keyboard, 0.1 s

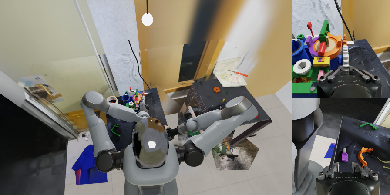R 80 1197 398, -78 62 -6, -27 -25 93, 35. L -48 1148 675, -1 64 77, 100 1 0, 15. Camera 1247, -2 84 54, 100 2 0

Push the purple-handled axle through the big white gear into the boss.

R> a6 f4 k3 l1 x1 L> d1 s1 x15
